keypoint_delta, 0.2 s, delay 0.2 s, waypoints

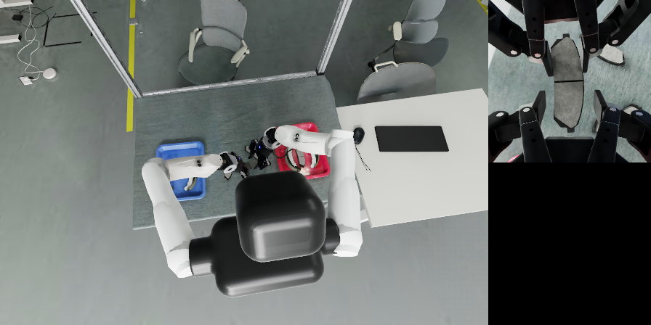R 23 1102 430, -38 91 -18, -43 0 90, 57. L -14 1105 409, 36 91 22, -51 0 86, 36. Camera 1260, -2 93 36, 100 2 0

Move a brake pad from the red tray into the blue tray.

R521477514482498505494494519 L494500501518500467482500529
